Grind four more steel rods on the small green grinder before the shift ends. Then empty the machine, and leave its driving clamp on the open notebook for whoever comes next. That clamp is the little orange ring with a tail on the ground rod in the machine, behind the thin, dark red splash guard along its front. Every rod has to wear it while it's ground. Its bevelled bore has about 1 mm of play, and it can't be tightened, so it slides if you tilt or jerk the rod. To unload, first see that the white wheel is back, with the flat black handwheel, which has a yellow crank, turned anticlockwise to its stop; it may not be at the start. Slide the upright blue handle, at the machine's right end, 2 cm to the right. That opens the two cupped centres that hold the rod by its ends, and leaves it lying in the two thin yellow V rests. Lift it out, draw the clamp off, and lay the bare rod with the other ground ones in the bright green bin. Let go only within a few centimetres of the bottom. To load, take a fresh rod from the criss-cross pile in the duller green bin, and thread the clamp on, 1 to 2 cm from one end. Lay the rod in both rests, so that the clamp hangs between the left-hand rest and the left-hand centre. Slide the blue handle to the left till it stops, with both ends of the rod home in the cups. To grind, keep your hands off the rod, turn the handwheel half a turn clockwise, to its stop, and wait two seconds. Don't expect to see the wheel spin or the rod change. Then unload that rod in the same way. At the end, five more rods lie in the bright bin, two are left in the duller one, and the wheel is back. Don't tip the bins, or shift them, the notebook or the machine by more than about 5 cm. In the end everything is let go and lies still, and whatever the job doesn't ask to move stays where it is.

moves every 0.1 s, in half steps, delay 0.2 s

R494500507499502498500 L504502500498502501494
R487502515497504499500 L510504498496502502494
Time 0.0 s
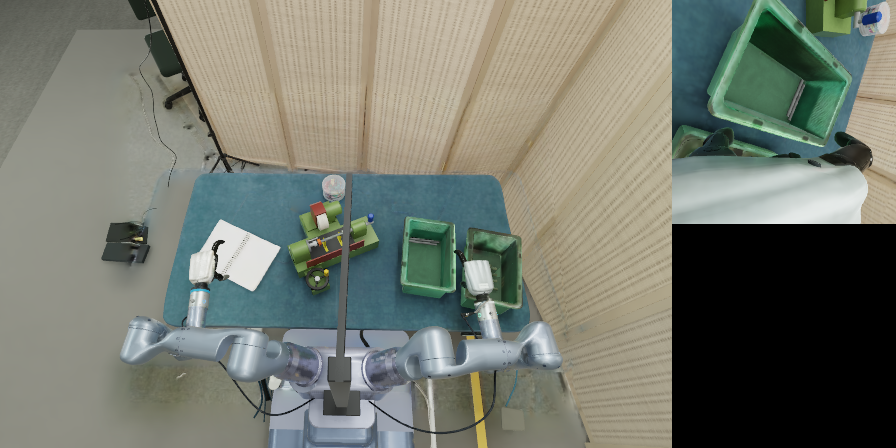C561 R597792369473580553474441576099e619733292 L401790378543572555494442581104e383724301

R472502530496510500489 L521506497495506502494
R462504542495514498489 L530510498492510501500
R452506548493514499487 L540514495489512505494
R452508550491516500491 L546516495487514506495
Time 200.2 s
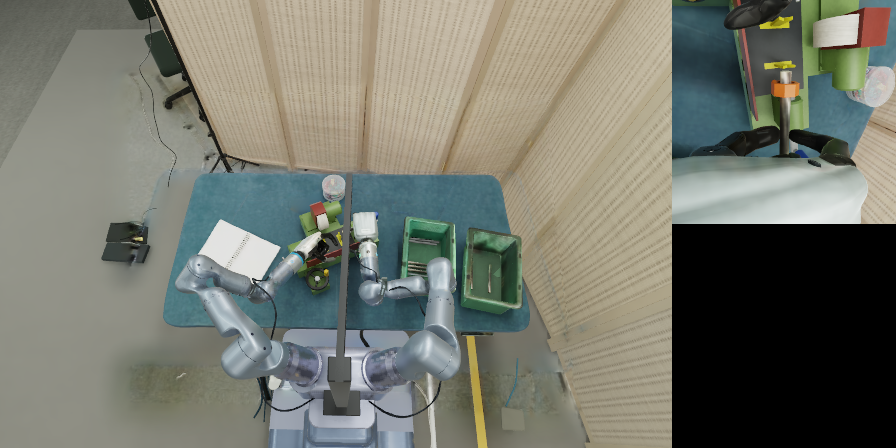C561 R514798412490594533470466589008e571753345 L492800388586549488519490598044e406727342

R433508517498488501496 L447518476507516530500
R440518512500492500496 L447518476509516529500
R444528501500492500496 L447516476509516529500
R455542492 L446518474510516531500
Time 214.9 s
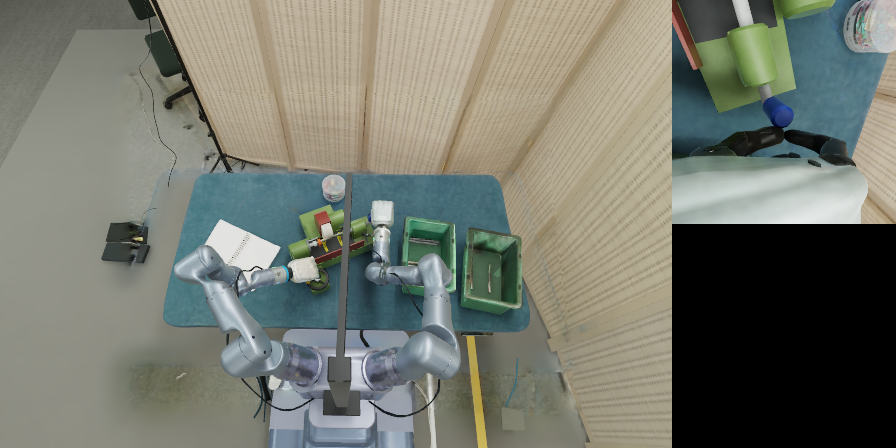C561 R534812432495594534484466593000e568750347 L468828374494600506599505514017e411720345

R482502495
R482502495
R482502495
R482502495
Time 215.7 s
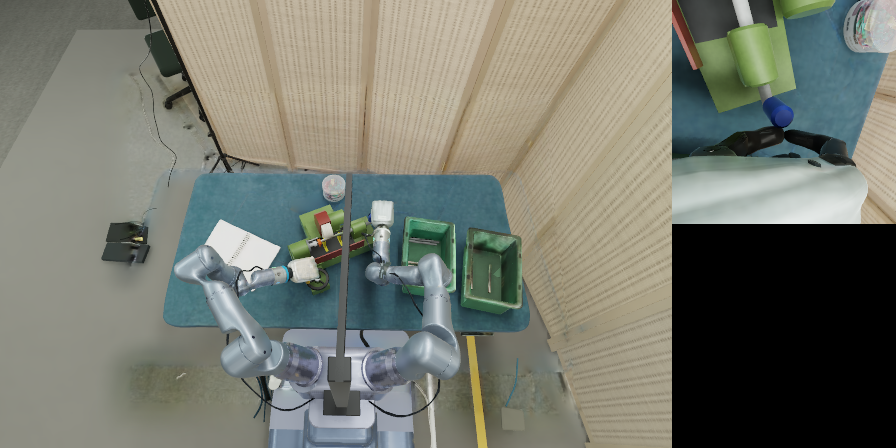C561 R534812432495594534484466593000e568750347 L468828374494600506599505513017e411720345

R503482503 L533502472
R496472502 L546502479
R492470497 L550502488
R474480490 L549502506
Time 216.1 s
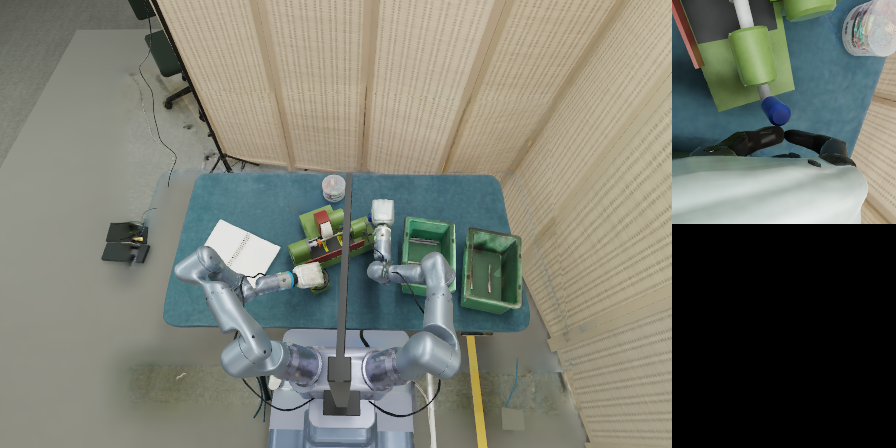C561 R534810432494594533482466592000e569748347 L472828369494600507599505513017e411721345

R463492486 L546502519
R457500482 L536502530
R462502484 L526502534
R475502487 L517500527
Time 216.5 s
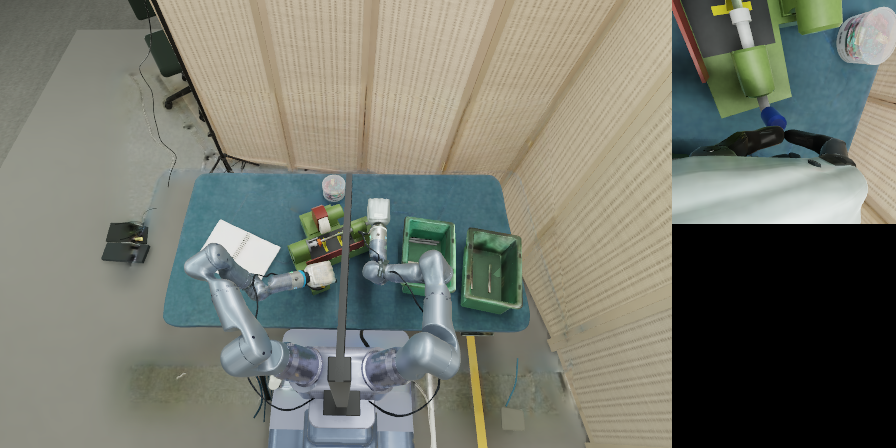C561 R530806431494594534482466592000e568747348 L482828370494600506599505513017e416723348

R486508493 L506500524
R492512497 L502502523
R492514497 L501502522
R492512497 L499500518
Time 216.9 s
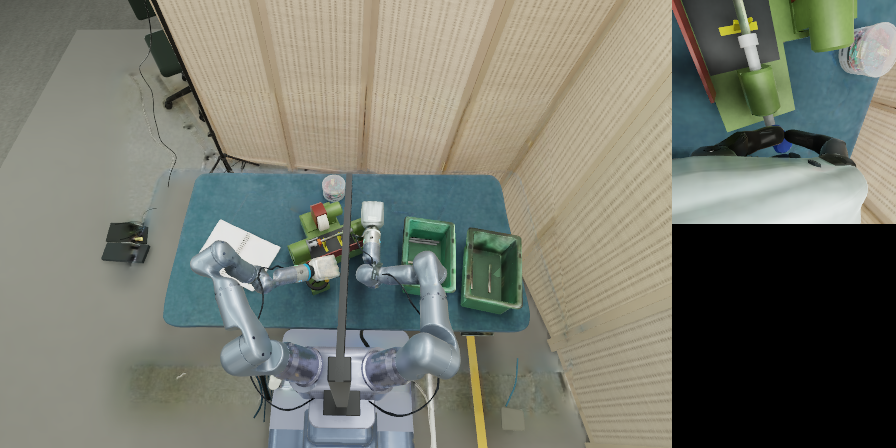C561 R524807428494594533482466592000e564748348 L486828376494600506599505514017e419723350

R497506497 L499500512
R497506499 L498502510
R497512499 L495502513
R499516498 L496500515
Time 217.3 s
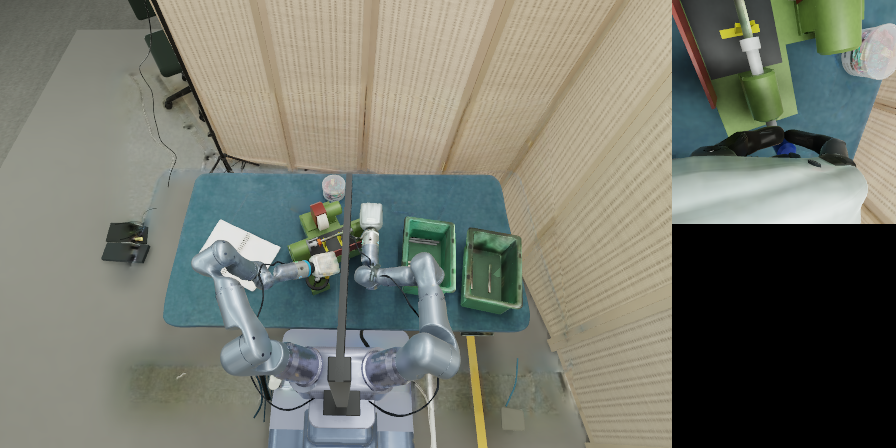C561 R523809428494594533483466592000e562750348 L486828379494600506599505514017e420723350

R499514498 L495500513
R500508500 L497500508
L497500503
hold
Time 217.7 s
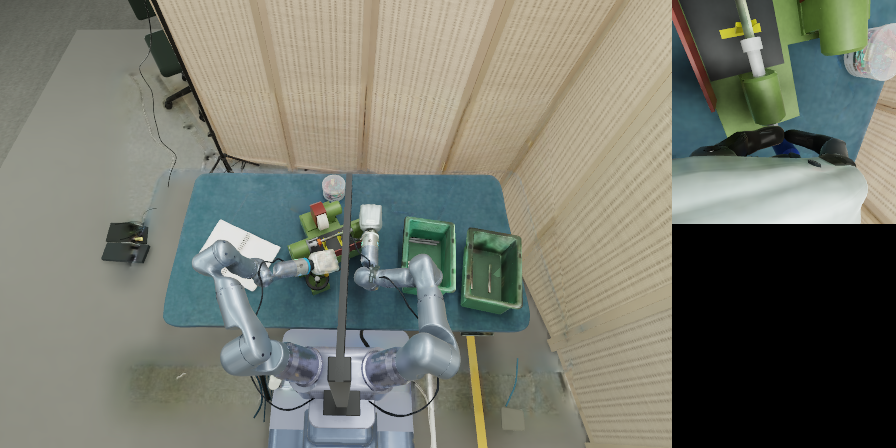C561 R523812428494594534483466592000e562752348 L486828381495600506599505514017e420723351

hold
R508500503 L500502500503502501533
R519500507 L501502497503502501533
R525500511 L501500497500500500520
R521500508 L501500497497498499506
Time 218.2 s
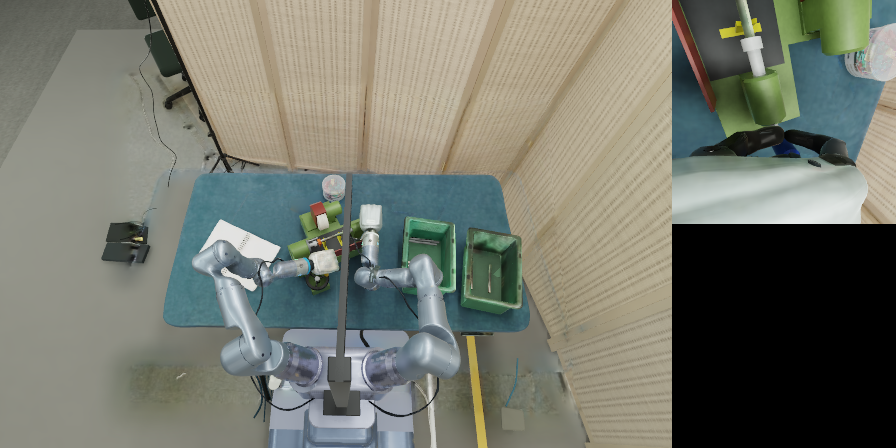C561 R524812428494594533482466592000e562752347 L485828382494600507599505513028e420723351

R520500506
R518500505
R518500505 L501492502
R520500506 L500488500
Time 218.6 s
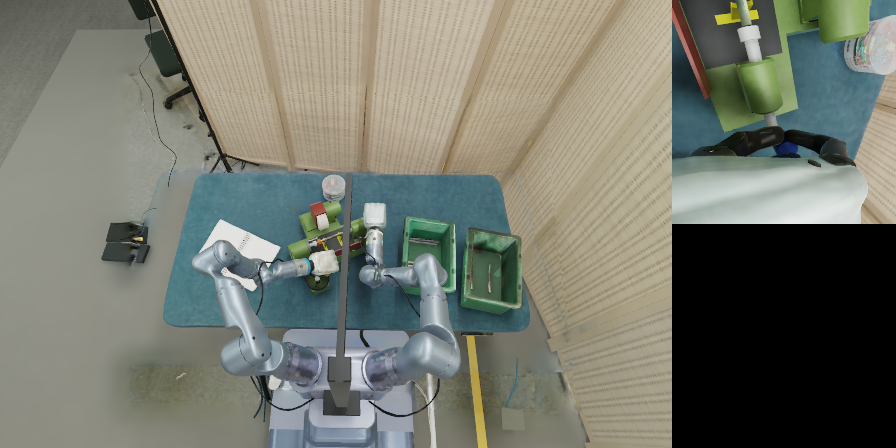C561 R527812430493594533482466592000e565751347 L485829381494600506599505513038e420723351

R523500507 L501484502
R520500506 L501486502
R515500504 L503490503
R512500503 L503496501
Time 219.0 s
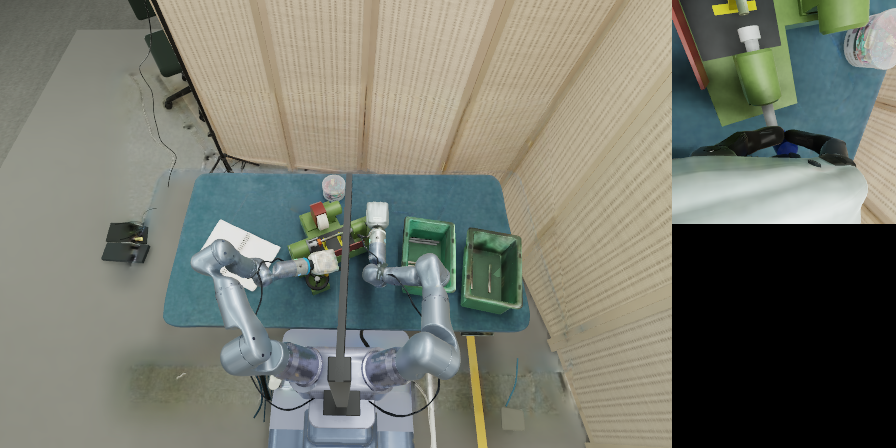C561 R529812431493594533482466592000e566750347 L485827381494600506599505513038e420721350

R510500502 L503496501
R510500502 L503496501
R510500502 L501496502
R512500501 L501498502
R510500502
R510500502
R501500497 L501482502
R491498495 L500466500
R469496485500502500514 L495456498498492496505
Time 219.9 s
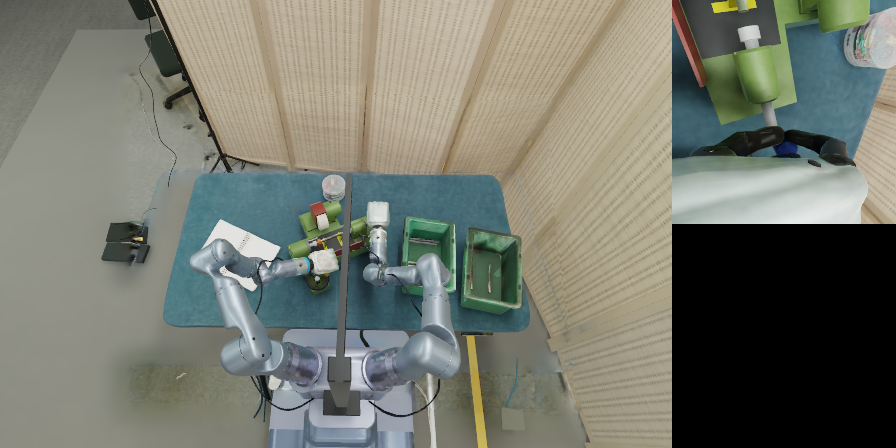C561 R530812431493594533481466592000e566750347 L485825381494600506599505513038e420719350

R448494477500498500506 L487454495493484494505
R430496472501488502500 L477468493489476490505
R430498472501484502505 L470484492488472488505
R432498472500480500514 L464494488486468489506
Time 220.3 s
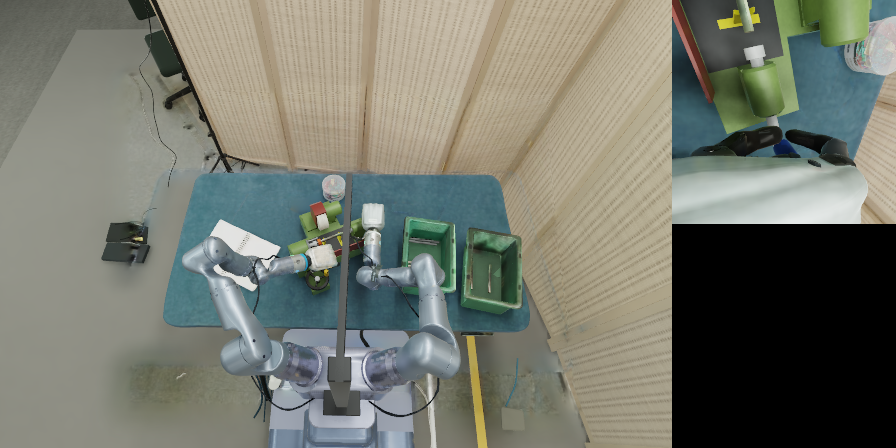C561 R524811428494594534481466592003e563751348 L484817381497600503598502521039e417713348

R432498472498478501510 L465492490485468487505
R435502473498480501512 L466492489485466487505
R433502473501482502509 L465492492486468489505
R429508471501488502507 L466492489483468488506
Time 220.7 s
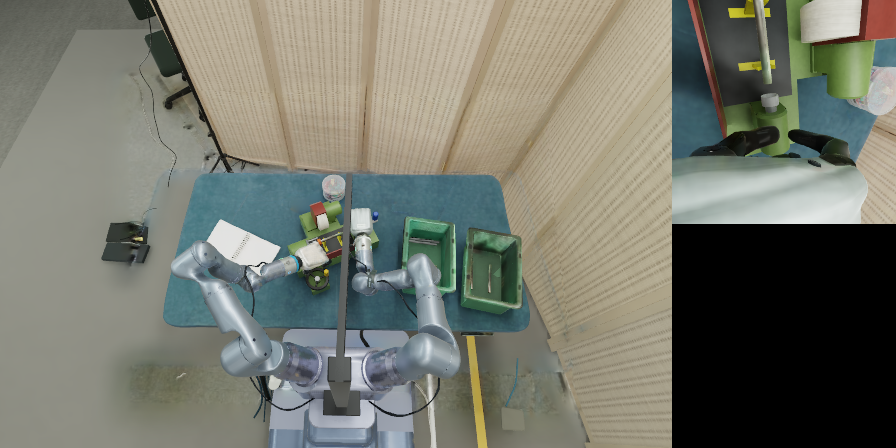C561 R512811423490594532470466589011e560751348 L477814379507600493591496542041e411711344

R431512470500492500505 L465492492485468487505
R435514473 L467492491485468487505
R443516475 L470494492488470488505
R459512481 L480496494492480493505
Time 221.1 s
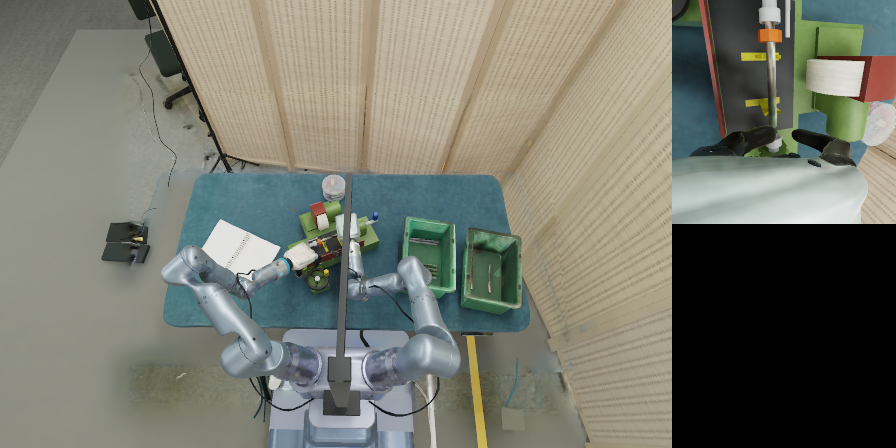C561 R499813417488594532464466587016e553754347 L471812377519597485578494562043e407710340

R473518488 L481496493492482493505
R481522491 L480494494492480493505
R477524488 L480494496493482494505
R481516491 L488496497494488496500
